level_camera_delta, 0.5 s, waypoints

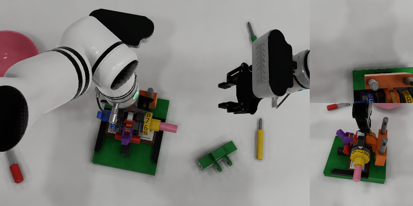R 131 899 299, -57 82 5, 4 -4 100, 34. L -45 906 278, 5 99 10, 98 -3 -21, 12. Camera 1035, 0 95 30, 100 0 0

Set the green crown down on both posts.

R545565450506441463501 L500500500500500500499
